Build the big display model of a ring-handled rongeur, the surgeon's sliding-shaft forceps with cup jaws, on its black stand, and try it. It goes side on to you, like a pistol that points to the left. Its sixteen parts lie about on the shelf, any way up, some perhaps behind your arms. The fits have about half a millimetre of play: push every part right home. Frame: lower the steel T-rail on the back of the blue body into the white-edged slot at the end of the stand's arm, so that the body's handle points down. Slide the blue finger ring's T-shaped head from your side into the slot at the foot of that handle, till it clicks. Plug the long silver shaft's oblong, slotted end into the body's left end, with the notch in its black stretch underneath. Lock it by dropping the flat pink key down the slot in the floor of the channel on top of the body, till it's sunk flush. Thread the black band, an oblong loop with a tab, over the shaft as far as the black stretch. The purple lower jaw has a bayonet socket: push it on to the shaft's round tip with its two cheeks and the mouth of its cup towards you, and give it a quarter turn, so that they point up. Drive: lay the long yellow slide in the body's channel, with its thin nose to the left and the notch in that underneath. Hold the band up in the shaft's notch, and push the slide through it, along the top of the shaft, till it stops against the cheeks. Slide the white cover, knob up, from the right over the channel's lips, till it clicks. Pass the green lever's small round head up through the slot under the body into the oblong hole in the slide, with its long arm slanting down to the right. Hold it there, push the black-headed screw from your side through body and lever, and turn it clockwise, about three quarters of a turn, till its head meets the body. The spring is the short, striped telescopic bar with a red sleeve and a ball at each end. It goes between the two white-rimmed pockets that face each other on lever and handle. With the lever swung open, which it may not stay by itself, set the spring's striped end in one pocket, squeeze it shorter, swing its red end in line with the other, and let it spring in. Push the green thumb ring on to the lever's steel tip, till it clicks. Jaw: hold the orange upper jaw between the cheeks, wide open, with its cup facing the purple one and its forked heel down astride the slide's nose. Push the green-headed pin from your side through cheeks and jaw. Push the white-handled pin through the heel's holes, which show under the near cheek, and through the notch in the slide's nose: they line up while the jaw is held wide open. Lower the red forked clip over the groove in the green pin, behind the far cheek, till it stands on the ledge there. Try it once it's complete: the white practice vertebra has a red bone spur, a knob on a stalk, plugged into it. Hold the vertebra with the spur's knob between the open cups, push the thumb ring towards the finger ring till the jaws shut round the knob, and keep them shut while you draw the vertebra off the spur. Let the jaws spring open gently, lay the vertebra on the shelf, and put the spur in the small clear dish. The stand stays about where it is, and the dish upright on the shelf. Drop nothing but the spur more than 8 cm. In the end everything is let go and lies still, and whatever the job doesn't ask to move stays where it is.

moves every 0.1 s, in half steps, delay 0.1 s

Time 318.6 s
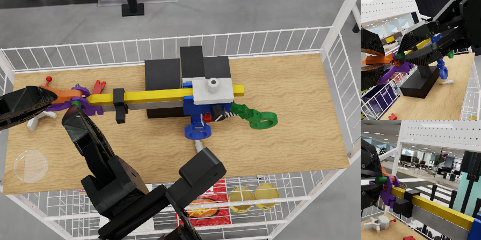C565 R460639319449515585528596500011e569630242 L453636323575535556453588508013e391602211

R502500502
hold
hold
R502500502500500500514
R502500502500500500508
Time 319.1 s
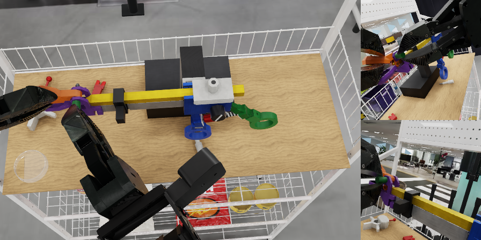C565 R460639319449515585528596500011e569629242 L453636323575535556453588508013e391602211

R500500502500500500506
hold
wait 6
R512496481
R521494464
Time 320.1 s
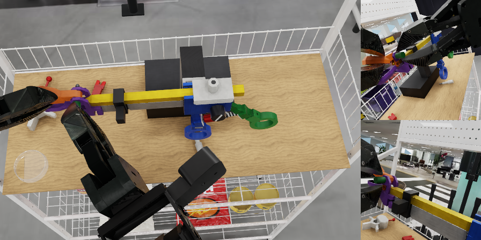C565 R460639319450515585529596500018e569629242 L453636323575535556453588508013e391602211

R538520459501498486500
R546544462500494474500
R536538479500496478500
R529536485502496478500
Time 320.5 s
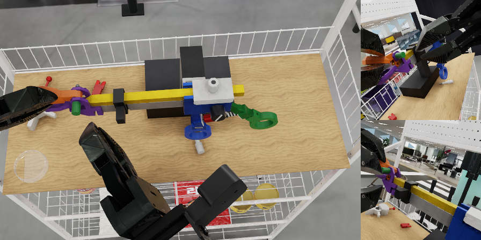C565 R468643312450520584538592501018e577629242 L453636323575535556453588508013e391602211

R535550487503494470500
R533546493500496476500
R533540493502494474500e534494497
R539548491503492466500e540490498
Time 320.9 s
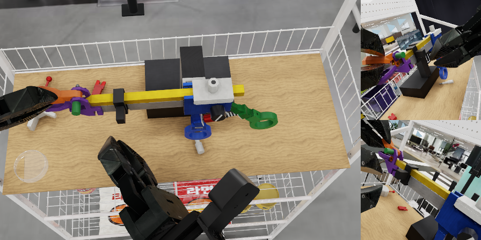C565 R473650311451527583551586503018e583627243 L453636323575535556453588508013e391602211

R536542499500498476500
R530534499502496478500
R540546500503492468500
R556554505504492460500
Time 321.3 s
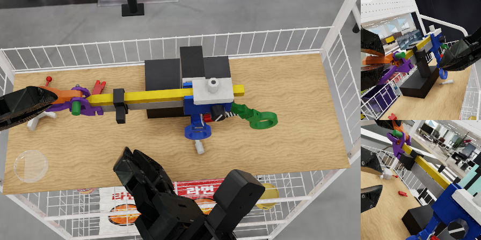C565 R480659310454536581569572507018e589624244 L453636323575535556453588508013e391602211

R551548509504492460500
R551546511503492462500
R553544515503490462500
R555544515504490460500
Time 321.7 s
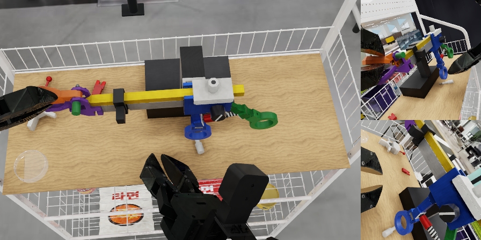C565 R490670311460546579585551514018e595618247 L453636323575535556453588508013e391602211

R555542517506492460500e522480506
R553542517505492462500e516486503
R551540517503494466500
R537524513502496476500
